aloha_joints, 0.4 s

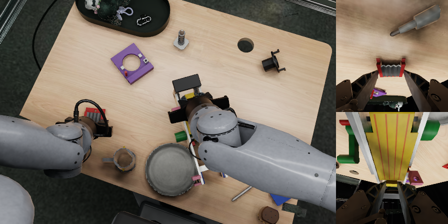R joints -40 -63 -10 -98 -96 -17 45, 383 65 114, 52 38 -77, -59 81 0, 24. L joints 53 -25 18 -105 81 19 -43, 268 303 18, 49 12 -87, -24 97 0, 55. Camera 93 23 937, 27 9 -96, 33 -95 0
[0.927, -0.432, 0.306, -1.827, 1.407, 0.337, -0.748, 0.70, -0.697, -1.093, -0.169, -1.713, -1.679, -0.289, 0.778, 0.30]

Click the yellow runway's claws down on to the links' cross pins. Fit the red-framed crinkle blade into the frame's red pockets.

[0.927, -0.432, 0.306, -1.827, 1.407, 0.337, -0.748, 0.19, -0.698, -1.097, -0.171, -1.699, -1.684, -0.284, 0.770, 0.00]
